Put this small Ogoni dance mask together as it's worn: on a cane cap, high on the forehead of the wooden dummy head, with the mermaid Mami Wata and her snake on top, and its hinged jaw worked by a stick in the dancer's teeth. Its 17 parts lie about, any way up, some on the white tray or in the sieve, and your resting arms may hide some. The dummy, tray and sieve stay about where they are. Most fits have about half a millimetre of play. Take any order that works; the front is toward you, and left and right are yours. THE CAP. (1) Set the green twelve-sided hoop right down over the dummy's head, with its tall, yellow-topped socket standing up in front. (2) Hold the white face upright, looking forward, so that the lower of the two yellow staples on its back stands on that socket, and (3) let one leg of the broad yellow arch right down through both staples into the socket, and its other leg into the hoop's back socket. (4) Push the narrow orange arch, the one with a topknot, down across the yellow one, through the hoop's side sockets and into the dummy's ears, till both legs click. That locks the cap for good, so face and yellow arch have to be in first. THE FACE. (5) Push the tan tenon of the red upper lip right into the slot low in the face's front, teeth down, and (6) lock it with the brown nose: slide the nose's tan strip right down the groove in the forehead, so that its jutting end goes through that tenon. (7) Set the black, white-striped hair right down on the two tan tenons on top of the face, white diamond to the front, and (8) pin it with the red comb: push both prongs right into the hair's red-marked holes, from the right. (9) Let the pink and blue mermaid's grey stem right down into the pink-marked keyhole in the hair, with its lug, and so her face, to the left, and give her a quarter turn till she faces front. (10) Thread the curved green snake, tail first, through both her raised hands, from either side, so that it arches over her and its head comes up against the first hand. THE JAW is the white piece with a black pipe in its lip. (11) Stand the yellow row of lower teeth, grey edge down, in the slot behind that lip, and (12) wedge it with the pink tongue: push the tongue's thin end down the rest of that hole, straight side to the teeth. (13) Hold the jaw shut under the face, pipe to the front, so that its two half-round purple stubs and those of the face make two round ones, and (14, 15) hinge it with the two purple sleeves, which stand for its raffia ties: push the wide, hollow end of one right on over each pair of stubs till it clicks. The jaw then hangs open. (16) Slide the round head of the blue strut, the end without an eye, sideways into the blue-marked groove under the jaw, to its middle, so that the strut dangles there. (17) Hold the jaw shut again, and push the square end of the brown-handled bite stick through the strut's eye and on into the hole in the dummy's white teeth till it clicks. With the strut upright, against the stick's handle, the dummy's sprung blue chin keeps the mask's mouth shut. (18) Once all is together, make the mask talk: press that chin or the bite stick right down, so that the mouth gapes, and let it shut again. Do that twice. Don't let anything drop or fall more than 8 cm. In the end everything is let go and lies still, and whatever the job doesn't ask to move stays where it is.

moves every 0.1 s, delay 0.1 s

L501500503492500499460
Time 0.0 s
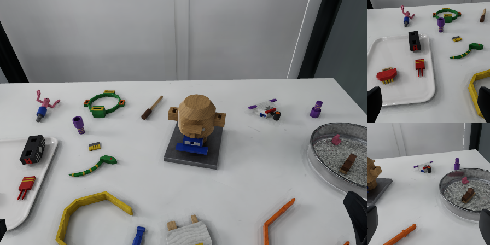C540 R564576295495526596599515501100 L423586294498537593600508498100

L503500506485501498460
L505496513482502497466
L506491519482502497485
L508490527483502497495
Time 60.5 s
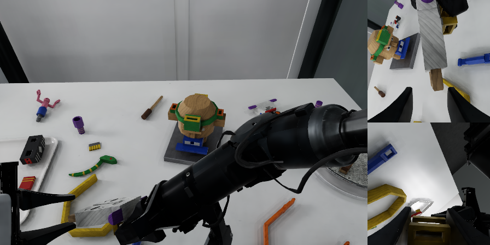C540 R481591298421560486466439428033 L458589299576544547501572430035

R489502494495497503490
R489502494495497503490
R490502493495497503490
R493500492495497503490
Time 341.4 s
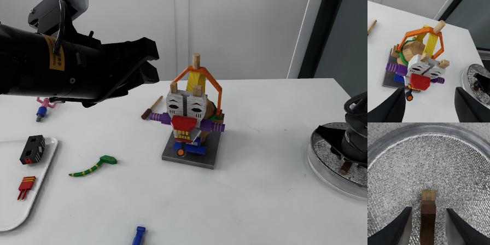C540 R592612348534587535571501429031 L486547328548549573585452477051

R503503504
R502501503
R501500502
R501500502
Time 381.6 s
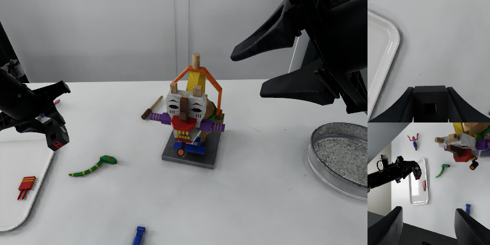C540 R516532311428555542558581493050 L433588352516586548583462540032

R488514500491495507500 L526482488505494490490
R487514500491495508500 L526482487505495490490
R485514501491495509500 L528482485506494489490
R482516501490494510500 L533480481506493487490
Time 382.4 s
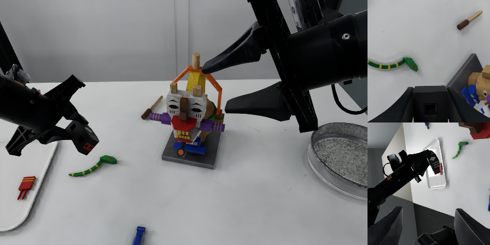C540 R509538313416546528543589484050 L451580341527577557568443545032

R483515500492495508500 L524483487506495489490
R479517501492495509500 L523483487507495488490
R473519503490495510500 L526482484508494487490
R472521503490495511500 L527482483508494486490
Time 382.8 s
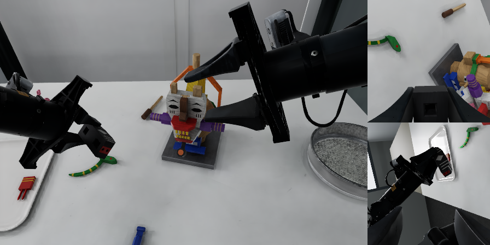C540 R503542314410540520535591478050 L460576335533570563558432545032

R473520504490498511500 L528479482509493483490
R474518505491499512500 L528477481511493481490
R481512503493500509500 L520481488509494485490
R490508501496500505500 L517480490508493484490
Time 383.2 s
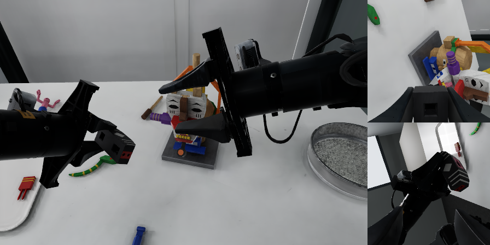C540 R495547317406530515525592469050 L469572328539558571543420542032

R496504499 L516479491508493482490
R498504499 L513482493507495485490
R499505498 L511482494506494485490
R499505498 L510481494506494484490
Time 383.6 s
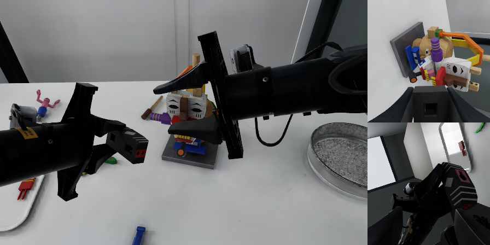C540 R494548317405528515522592468050 L475568324543546578524411539032

R499504498 L507483496506496488490
R499503499 L505483498505495486490
R499501499 L504484498505495486490
L504484498506495487490
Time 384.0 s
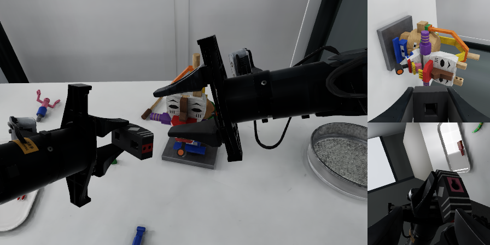C540 R494549317405528515522592467050 L477565322545536582509407536032

L503484499506494486490
L502483500505493484490
L500486501503494486490
L498488502502493485490
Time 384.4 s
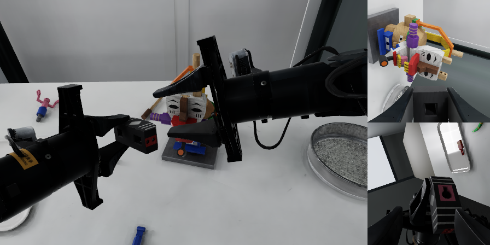C540 R494549317405528515522592467050 L478561321545526586495405532032

L497489502502492484490
L497492503502493488490
L497494504501496493490
L498496503501498498490
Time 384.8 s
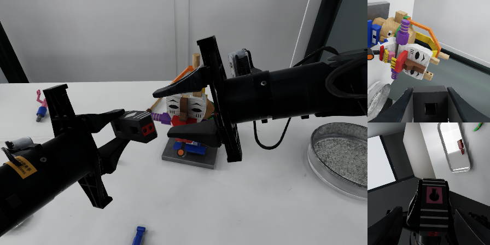C540 R494549317405528514522592467050 L477559321542518589477407530032

L499498502
L499497502
L499497502
L499498502
L499498502
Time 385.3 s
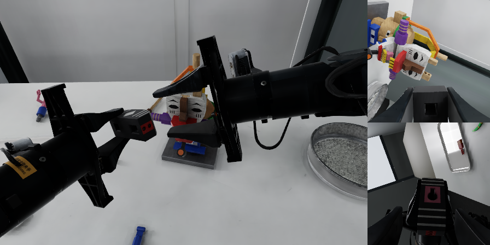C540 R494549317405528514522592467050 L477559321542518589477407530032

L500498502
L500498501
hold
hold
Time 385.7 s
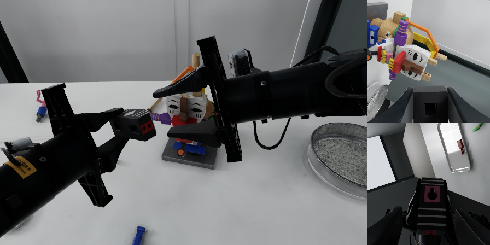C540 R494549317405528514522592467050 L477559321541518589478407529032

hold
hold
hold
hold
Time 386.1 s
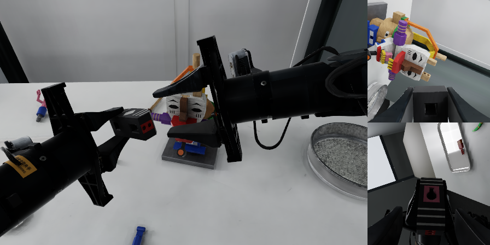C540 R494549317405528514522592467050 L477558321541518589477407529032

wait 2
R492503500
R485506500499501500500
R484507501
R486506505
R489505506
